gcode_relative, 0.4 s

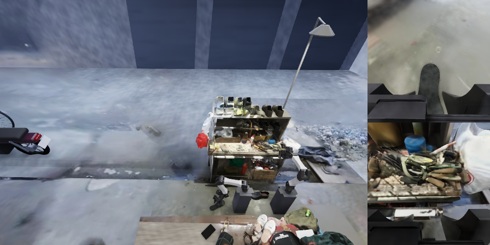R 328 -248 293, 73 0 -69, 0 -100 0, 73. L 13 537 -290, -37 58 -73, 85 52 -2, 73. Camera -1209 934 1946, 81 2 -59, 3 -100 0

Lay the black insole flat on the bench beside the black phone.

T2 G91 G1 X-0.1 Y-2.0 Z-2.0 A0.5 B-0.3 C0.1 S74.0
